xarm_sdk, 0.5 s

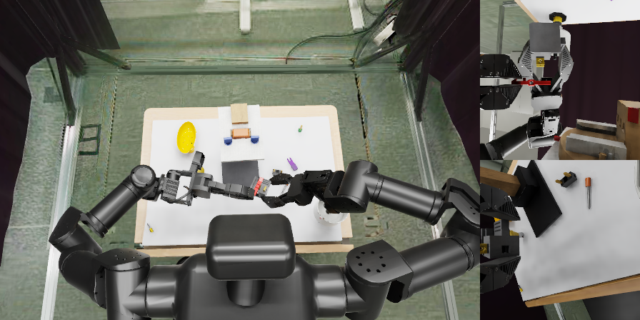R 306 -92 178, 20 62 -76, -89 43 12, 59. L 276 -28 254, -20 -98 -1, 6 -2 100, 9. Camera 3 16 1334, 34 -1 -94, -2 -100 1
right.set_servo_cartesian([305.5, -91.7, 178.4, 171.2, 39.5, -121.4])
right.set_gripper_position(462)
left.set_servo_cartesian([275.9, -27.8, 254.0, 90.5, 3.8, -11.7])
left.set_gripper_position(70)

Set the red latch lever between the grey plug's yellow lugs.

right.set_servo_cartesian([305.5, -91.7, 178.4, 171.3, 39.4, -121.4])
right.set_gripper_position(356)
left.set_servo_cartesian([281.3, -40.6, 249.4, 88.2, 7.0, -10.4])
left.set_gripper_position(0)
